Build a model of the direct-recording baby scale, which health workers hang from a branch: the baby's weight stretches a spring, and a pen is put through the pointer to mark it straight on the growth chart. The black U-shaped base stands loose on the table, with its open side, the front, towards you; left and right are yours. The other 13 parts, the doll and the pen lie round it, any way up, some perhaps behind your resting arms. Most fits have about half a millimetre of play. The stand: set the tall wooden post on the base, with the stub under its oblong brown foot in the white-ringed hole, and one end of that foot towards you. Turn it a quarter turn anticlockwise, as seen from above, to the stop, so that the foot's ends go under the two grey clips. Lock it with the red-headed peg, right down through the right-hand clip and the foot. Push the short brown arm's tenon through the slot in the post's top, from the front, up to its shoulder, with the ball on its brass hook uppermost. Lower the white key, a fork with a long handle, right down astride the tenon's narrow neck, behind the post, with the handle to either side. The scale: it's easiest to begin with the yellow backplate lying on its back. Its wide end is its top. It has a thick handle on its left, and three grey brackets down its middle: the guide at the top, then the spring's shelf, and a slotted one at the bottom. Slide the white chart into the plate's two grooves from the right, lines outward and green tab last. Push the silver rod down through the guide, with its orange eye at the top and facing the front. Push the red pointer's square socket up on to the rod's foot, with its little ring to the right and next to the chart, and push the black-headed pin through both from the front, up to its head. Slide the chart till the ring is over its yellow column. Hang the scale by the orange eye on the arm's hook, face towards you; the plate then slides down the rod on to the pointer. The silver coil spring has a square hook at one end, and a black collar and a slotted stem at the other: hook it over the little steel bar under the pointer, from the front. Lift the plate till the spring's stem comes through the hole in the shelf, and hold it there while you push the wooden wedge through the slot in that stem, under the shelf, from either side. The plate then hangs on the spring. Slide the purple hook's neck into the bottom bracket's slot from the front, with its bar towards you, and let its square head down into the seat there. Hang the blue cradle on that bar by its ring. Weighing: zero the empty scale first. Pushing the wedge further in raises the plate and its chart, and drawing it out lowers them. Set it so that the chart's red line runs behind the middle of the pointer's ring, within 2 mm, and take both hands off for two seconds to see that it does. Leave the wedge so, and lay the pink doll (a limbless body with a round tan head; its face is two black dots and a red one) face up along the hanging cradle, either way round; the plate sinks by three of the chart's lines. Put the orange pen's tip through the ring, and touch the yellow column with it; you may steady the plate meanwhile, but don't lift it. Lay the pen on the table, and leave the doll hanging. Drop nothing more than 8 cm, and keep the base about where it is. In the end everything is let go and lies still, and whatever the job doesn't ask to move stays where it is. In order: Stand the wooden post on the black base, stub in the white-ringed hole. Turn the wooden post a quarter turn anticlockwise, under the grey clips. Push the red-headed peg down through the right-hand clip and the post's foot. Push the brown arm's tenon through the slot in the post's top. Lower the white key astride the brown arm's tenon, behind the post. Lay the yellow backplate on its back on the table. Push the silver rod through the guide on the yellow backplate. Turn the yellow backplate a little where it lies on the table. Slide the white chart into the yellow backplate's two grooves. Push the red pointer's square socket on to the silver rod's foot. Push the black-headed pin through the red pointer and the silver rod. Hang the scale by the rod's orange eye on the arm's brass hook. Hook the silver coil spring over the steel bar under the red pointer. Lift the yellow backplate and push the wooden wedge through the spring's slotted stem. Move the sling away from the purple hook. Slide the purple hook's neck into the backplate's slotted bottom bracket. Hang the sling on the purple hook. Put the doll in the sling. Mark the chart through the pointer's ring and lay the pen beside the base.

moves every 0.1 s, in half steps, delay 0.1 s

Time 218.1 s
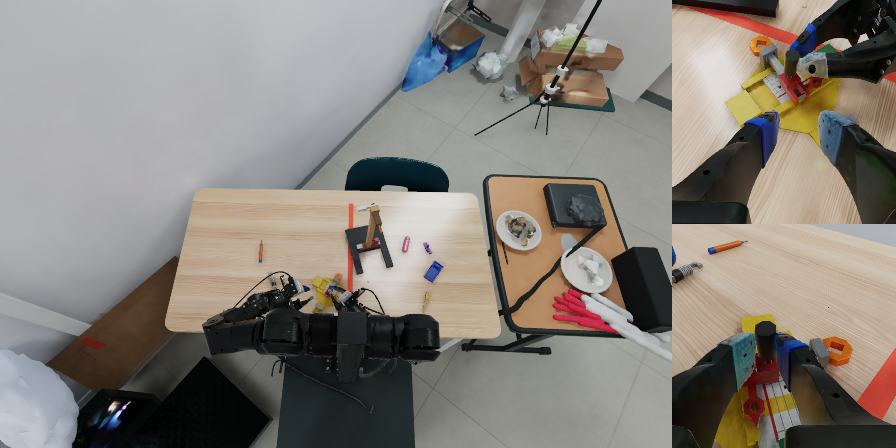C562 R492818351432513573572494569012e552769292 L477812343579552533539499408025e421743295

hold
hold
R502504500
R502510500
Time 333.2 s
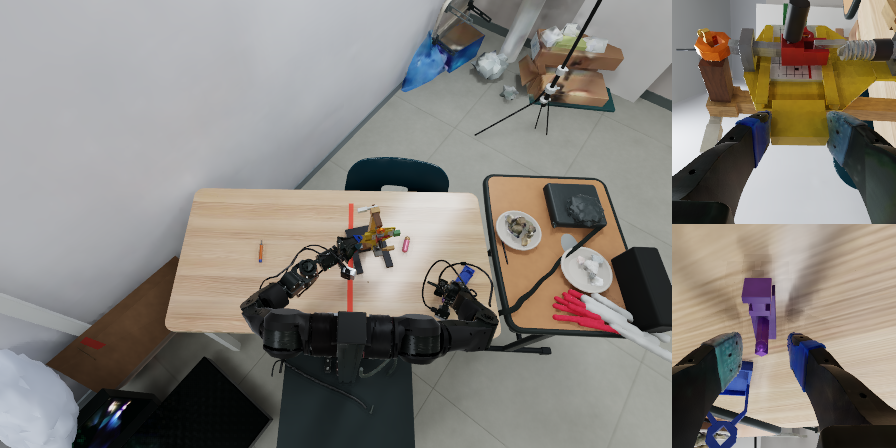C562 R600829350516594530409502541021e592740298 L520775380584501554502600496034e441758313

R500502498500502500472
R500500498500502500487
R500500498500502500488
R500500498500500500488
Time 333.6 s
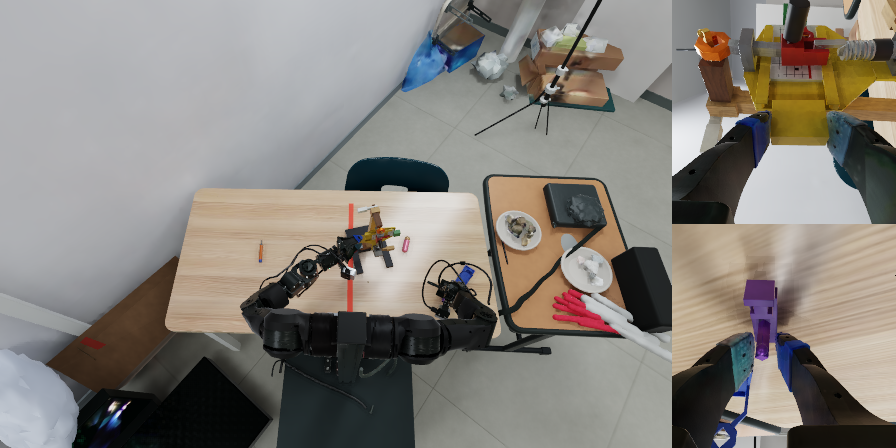C562 R600829350516594530409502541013e592740298 L520775380584501554502600496034e441758313

R500500498500500500488
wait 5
R500490500
R500478500
R496458502500506506490
R488444505501512512490
R463456518505528530490
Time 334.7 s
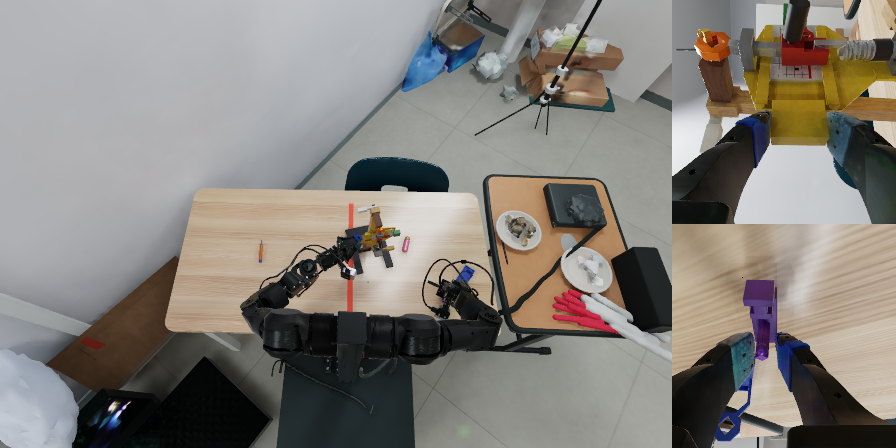C562 R597822350511595528412496548013e594737296 L520775380584501554502600496034e441758313

R441476523510544546490
R433486521510550552490
R435488519508550552490
R433486523508552552490
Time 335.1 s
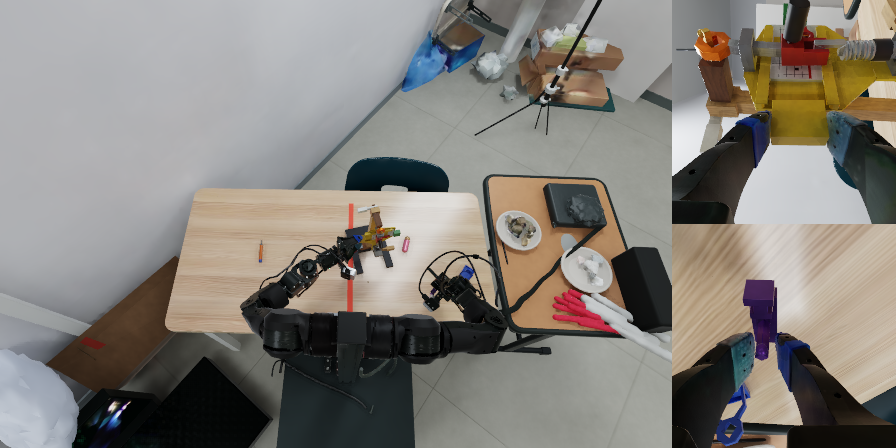C562 R586819353490594534438467571013e595736294 L520775380584501554502600496034e441758313

R433488523508552552490
R433488521508550554490
R435488521510550554490
R435488521510552552490
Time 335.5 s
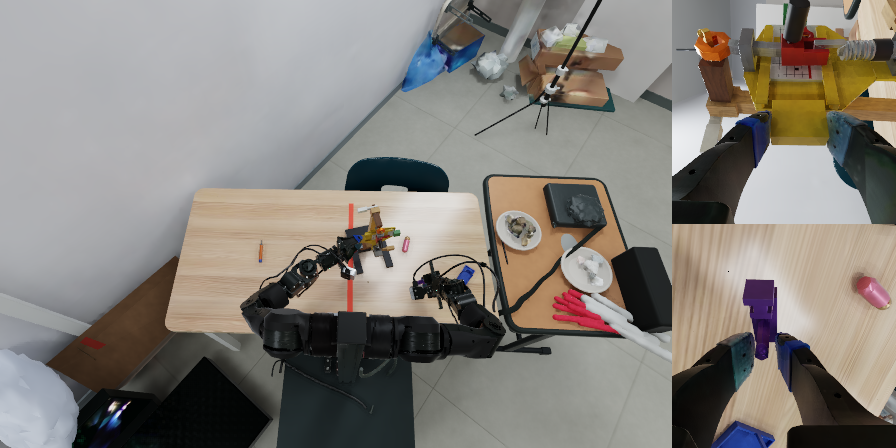C562 R572816357470583547486447584013e593740291 L520775380584501554502600496034e441758313

R433488519508552552490
R431486521508552554490
R433486521510552554490
R435486521510552554490
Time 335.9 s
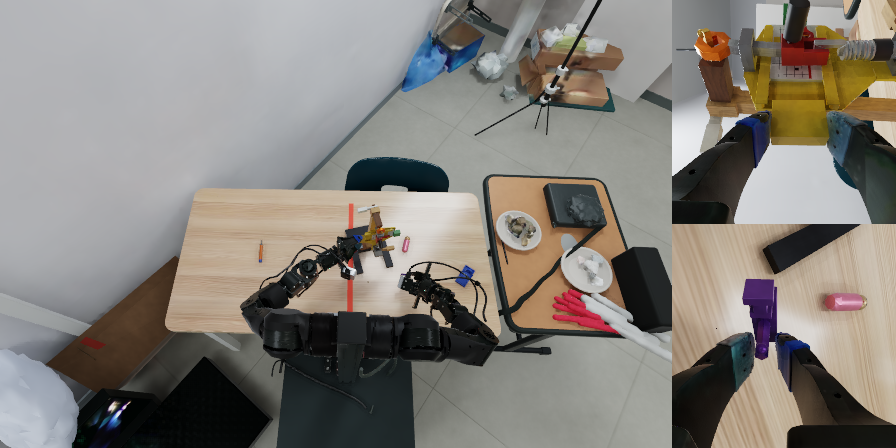C562 R557814362463564567545449573013e587748286 L520775380584501554502600496034e441758313

R435486519508552554490
R435486521508552554490
R435486521508552554490
R445486518508548548490
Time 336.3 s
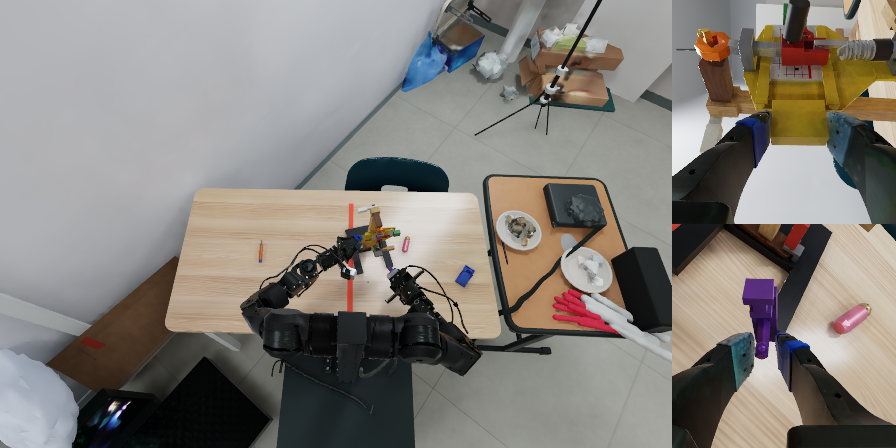C562 R545812365469548582580467550013e579756282 L520775380584501554502600496034e441758313

R451488516508542544490e427544477
R463490514508534534490e437534483
R474496511505528526490
R487498517503518516490
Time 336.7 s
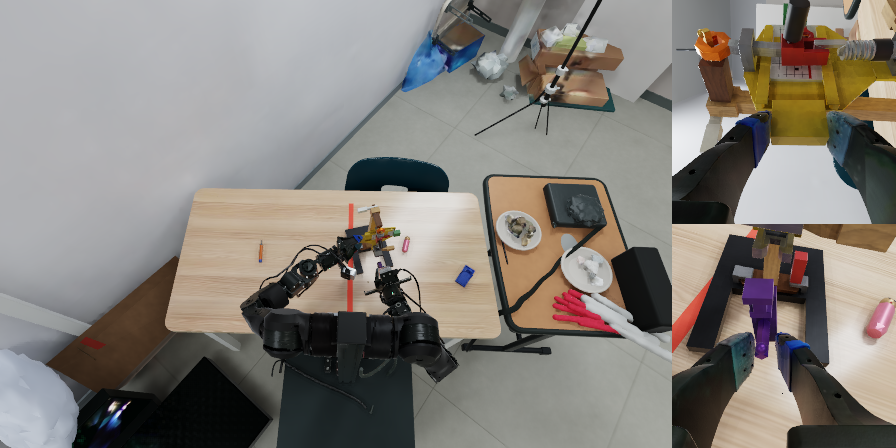C562 R536810368478537590595488528013e567764279 L520775380584501554502600496034e441758313

R491500524502510508490
R497498524502506502490
R501496522
R503500512
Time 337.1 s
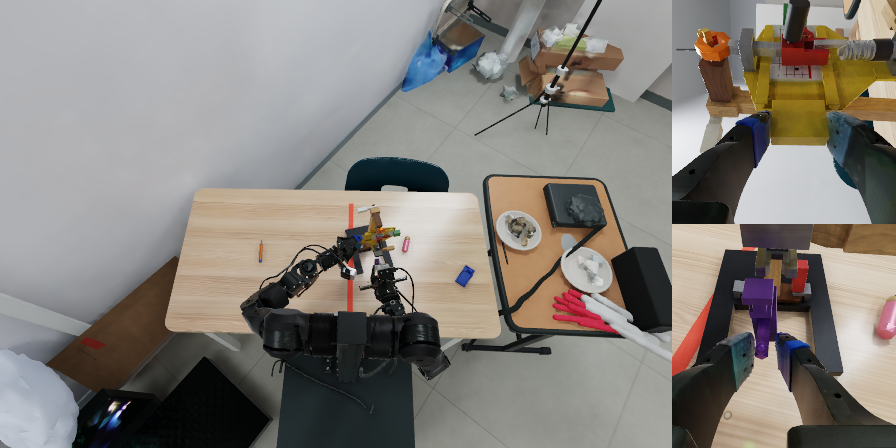C562 R534810371481536591597492523013e564766281 L520775380584501554502600496034e441758313

R504500506
R504500502
R504500502
R504500502
R504500502
R504500502
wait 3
R502500506500500502490
R502502510
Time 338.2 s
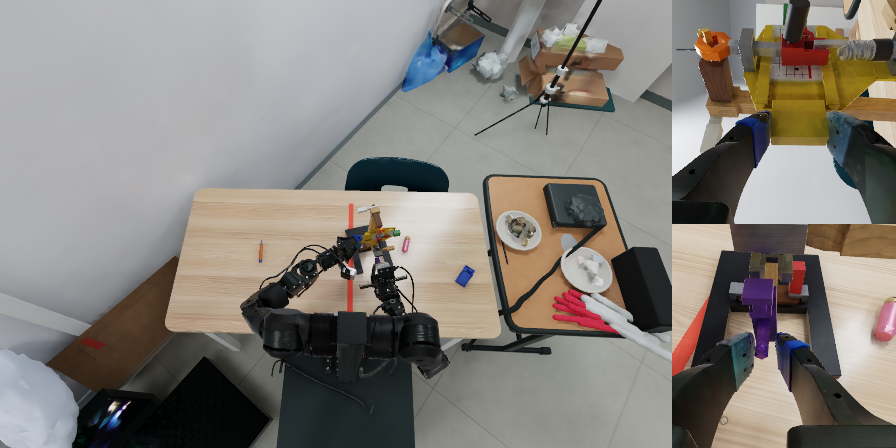C562 R535810372482536591597492522013e563766282 L520775380584501554502600496034e441758313

R502502510500498504490
R500502510
R500502506
hold
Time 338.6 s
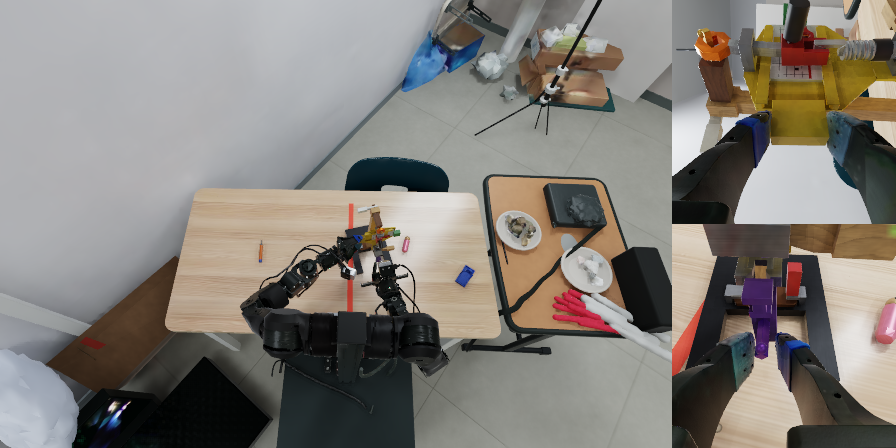C562 R535811374481536591597493523013e563766283 L520775380584501554502600496034e441758313

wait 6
R498500502
R496500506
R496498510
R497496512
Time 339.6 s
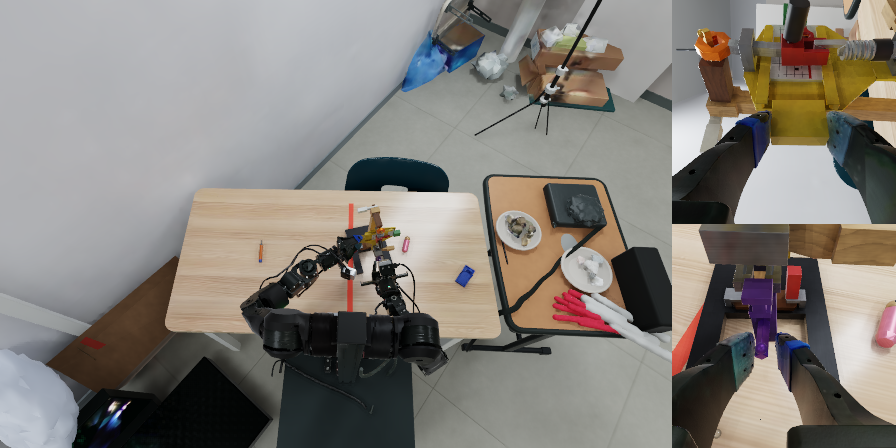C562 R535811375481536591597494523013e563766284 L520775380584501554502600496034e441758313

R497496512
R497498514
R495498516
R497498516
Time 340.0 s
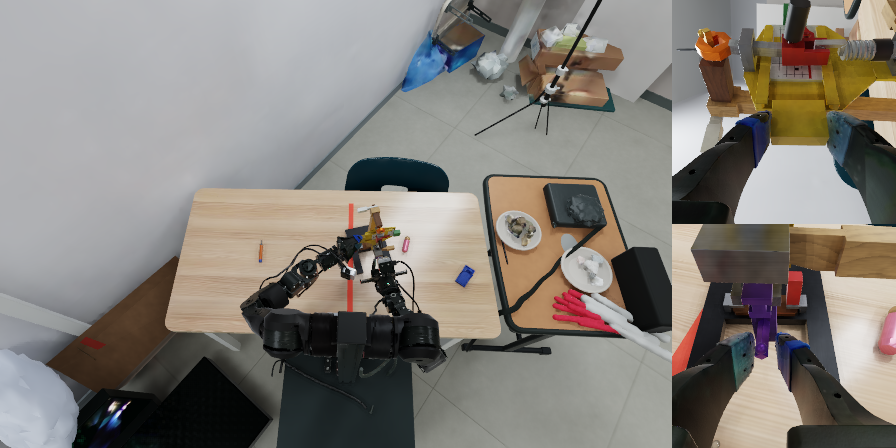C562 R534810377480536591597495524013e562767286 L519775380584500555502600496034e441758313

R501500516
R501502516
R502502510
R504502504
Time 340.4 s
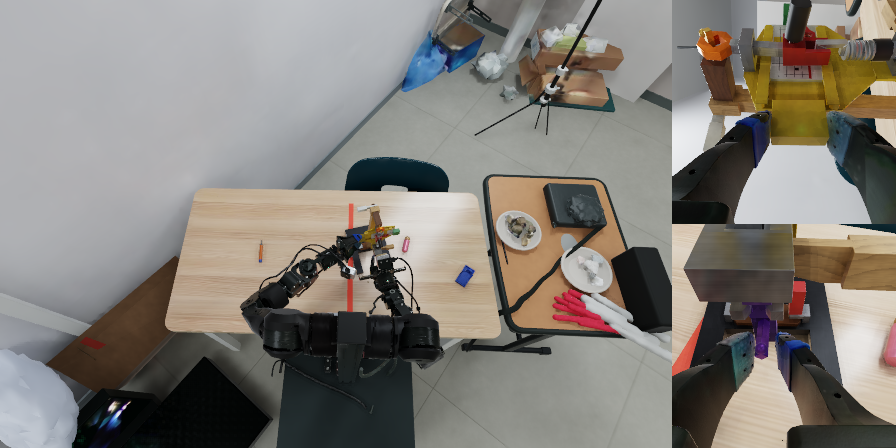C562 R533810380480536591597495524013e561767288 L519774381583500555502600496034e441758313

R504502500
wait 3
R502502500
R502504500
R502506500
R502506498
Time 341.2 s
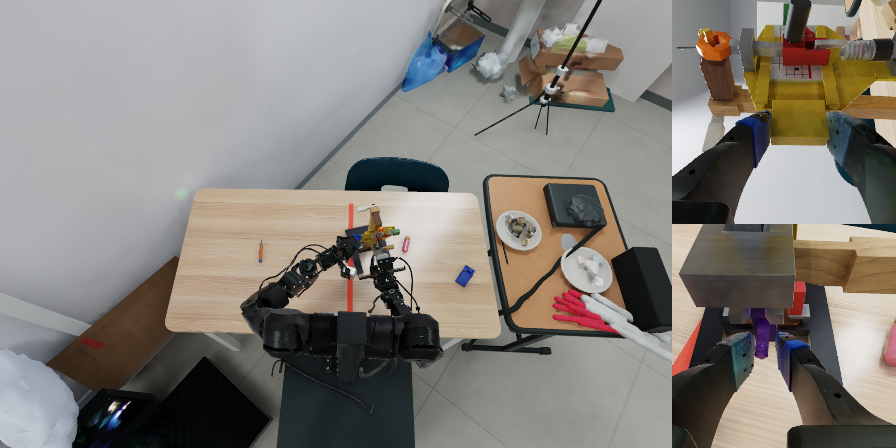C562 R533811380480535591597495523013e561767288 L519775380584500555502600496034e441758313

R502506498
R502506498
R502504498
R502504498
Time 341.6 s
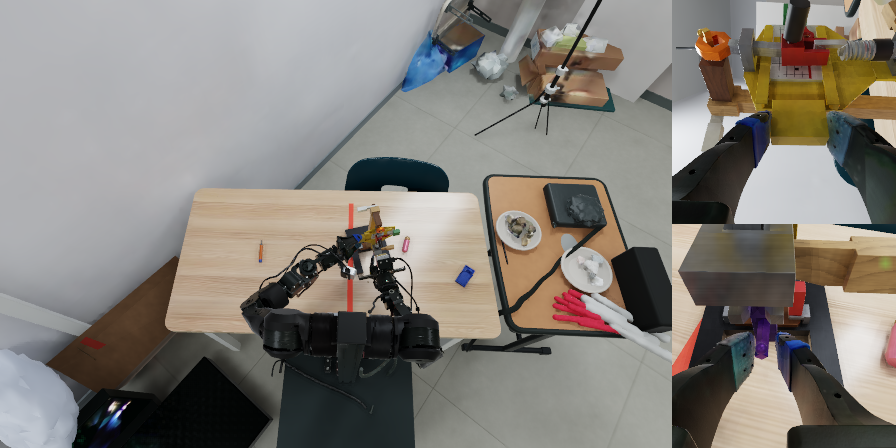C562 R533811380480535592597495523013e561767288 L519775380584501555502600496034e441758313

R502504498
R502504498
R502504498
R500504498
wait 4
R502502500500500500514
R502502500500500500512
R500500500500500500509
R492492502
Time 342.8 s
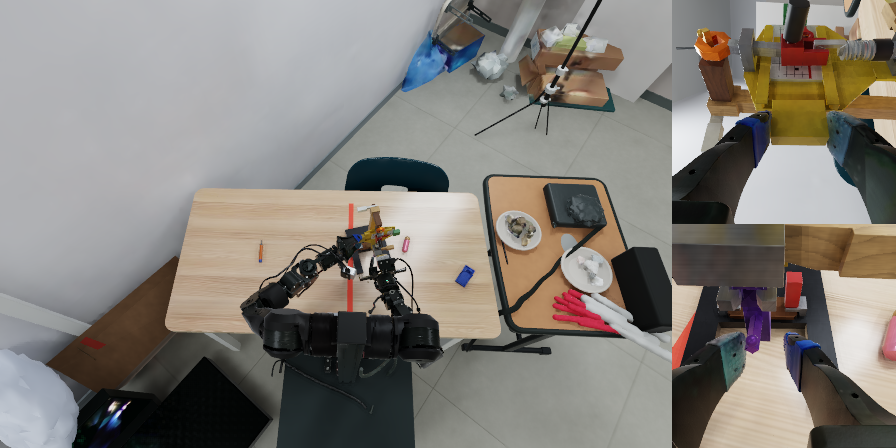C562 R534813379481537591597494523024e561767288 L519775380584501555502600496034e441758313

R494492502
R496494502
R501482474
R508474448502500502500
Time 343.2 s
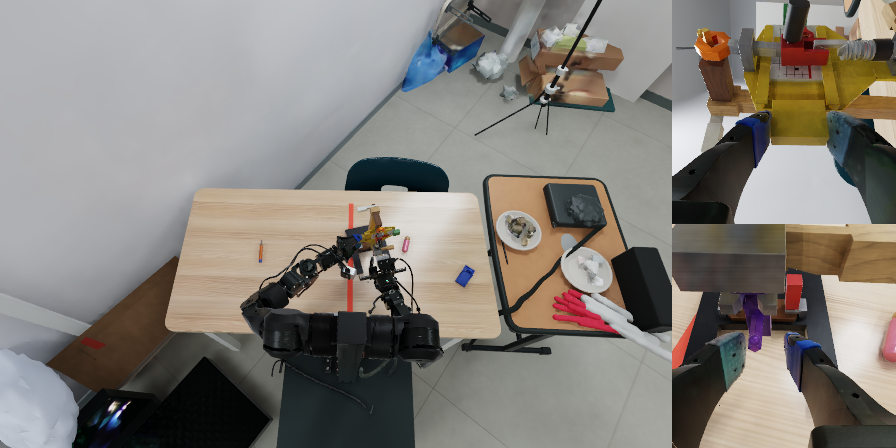C562 R534810376480535591597494523024e563766285 L519775380584501555502600496034e441758313

R511478441
R508458446508500504512
R503434442518500505512
R499422442522500505506
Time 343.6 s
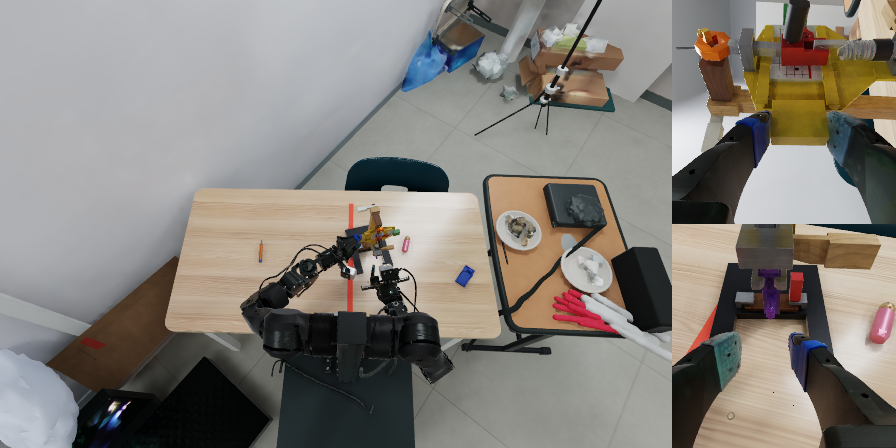C562 R535802366479529593597495523035e567763275 L519775380584501555502600496034e441758313

R500418446522500505500
R501408472526500507500
R502404492528500509500
R505400516530502509500
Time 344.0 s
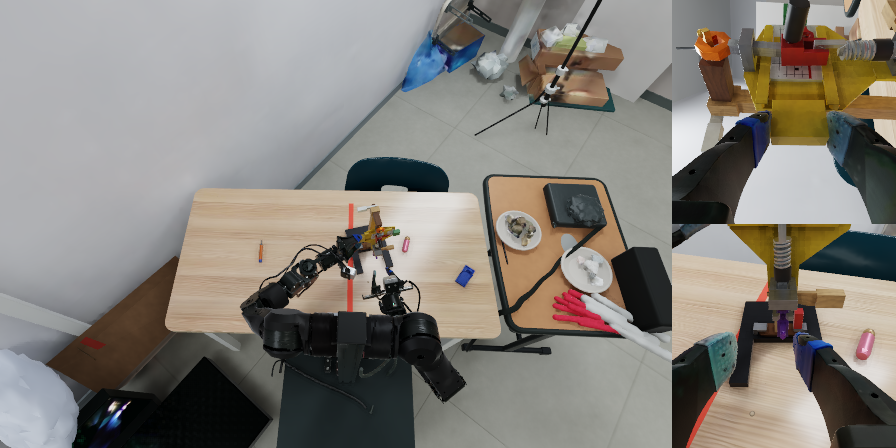C562 R535785359478511597597496522035e570758267 L519775380584501555502600496034e441758313

R505404526528502507500
R501442526516500503500
R499478522506500500500
R499500516e488510507
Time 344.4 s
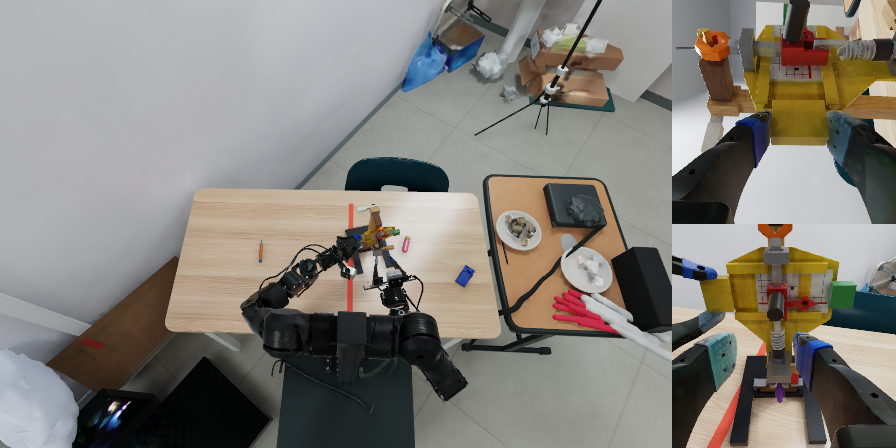C562 R535773363478499598598496522035e571758268 L519775380584501555502600496034e441758313

R499502516e486510507
R499500516
R499500516
R499502512
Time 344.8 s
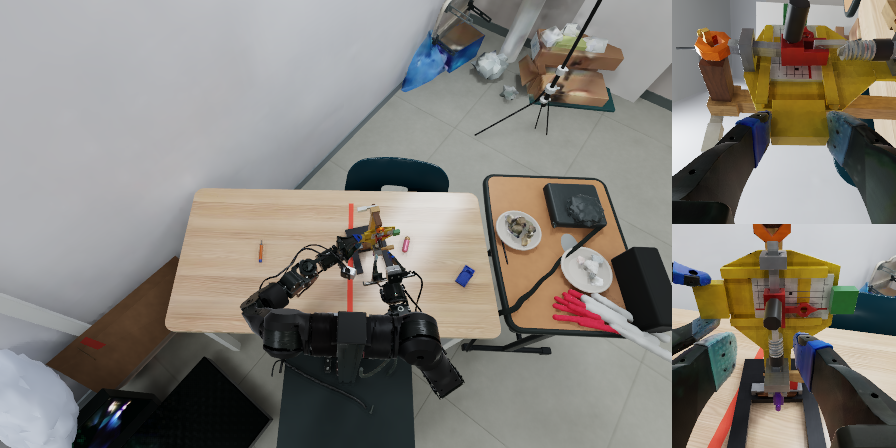C562 R534773366479499598598497521035e569760269 L519775380584501555502600496034e441758313

R498502506
hold
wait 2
R498502510500500500491
R497502518500500500491
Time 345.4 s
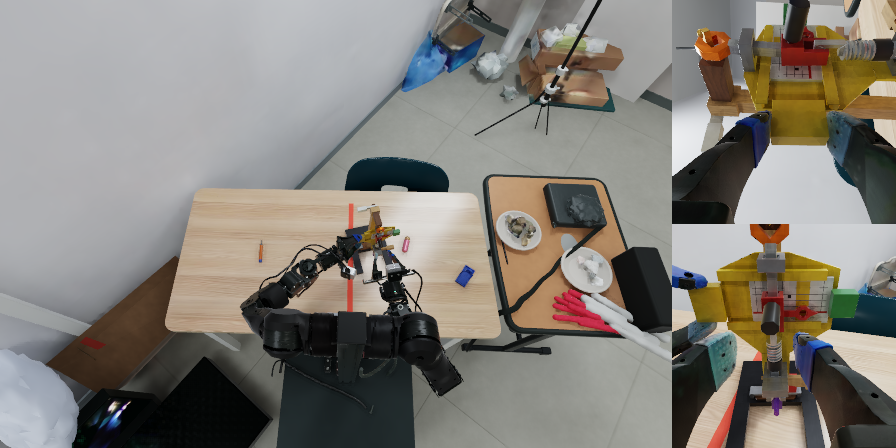C562 R534773368479499598598496521032e569761271 L519775380584501555502600496034e441758313

R497502520500500500495
R498502510
R498502508
R497502512
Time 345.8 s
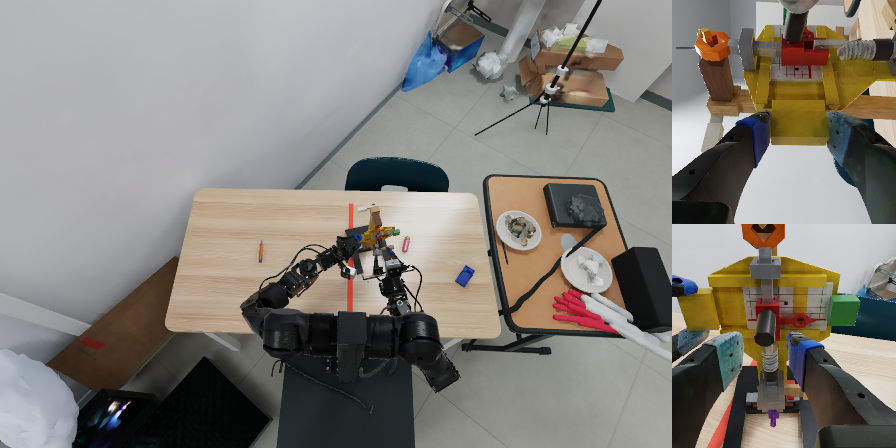C562 R534773371479499598598496521027e568762273 L519775380584501555502600496034e441758313

R497502514
R495504514
R496504508
R496502502500498500473
